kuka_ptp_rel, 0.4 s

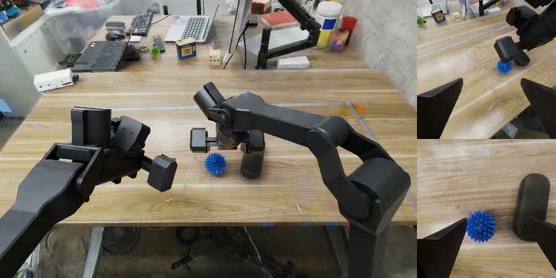R joints 36 112 89 -45 15 34, 395 -21 94, 45 0 -90, -3 -100 -1, 86. L joints -10 56 45 -27 18 14, 295 146 194, 68 -43 -59, -53 -85 0, 86. Camera -75 25 632, 69 0 -73, -1 -100 -2

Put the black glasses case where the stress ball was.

R: PTP_REL {A1 -7.41, A2 -4.71, A3 -13.97, A4 10.19, A5 3.42, A6 3.26}
R: GRIP(85.3)
